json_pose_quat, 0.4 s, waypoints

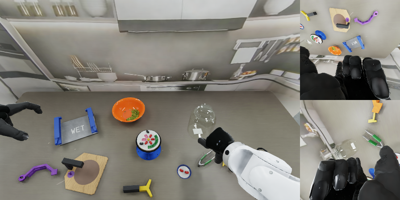R 429 -274 134, 11 -26 -96, -95 -31 -3, 69, tips -41 -114 180, -43 -202 180, -13 -137 112, 1 -131 102, 13 -132 90. L 370 332 311, -4 -63 -78, 93 27 -27, 94, tips -39 102 184, -38 216 180, 2 139 117, 13 138 107, 27 128 86. Camera 118 -33 696, 71 2 -70, 2 -100 -1
{"right": {"position": [0.429, -0.274, 0.134], "rotation": [0.073, 0.799, -0.584, 0.123], "gripper": 0.069, "thumb": [-0.041, -0.114, 0.180], "index": [-0.043, -0.202, 0.180], "middle": [-0.013, -0.137, 0.112], "ring": [0.001, -0.131, 0.102], "little": [0.013, -0.132, 0.090]}, "left": {"position": [0.370, 0.332, 0.311], "rotation": [0.169, 0.533, 0.779, -0.286], "gripper": 0.094, "thumb": [-0.039, 0.102, 0.184], "index": [-0.038, 0.216, 0.180], "middle": [0.002, 0.139, 0.117], "ring": [0.013, 0.138, 0.107], "little": [0.027, 0.128, 0.086]}}

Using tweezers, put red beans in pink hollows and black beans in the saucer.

{"right": {"position": [0.430, -0.269, 0.094], "rotation": [0.119, 0.820, -0.518, 0.212], "gripper": 0.055, "thumb": [-0.035, -0.120, 0.180], "index": [-0.035, -0.193, 0.180]}, "left": {"rotation": [0.169, 0.533, 0.778, -0.286]}}
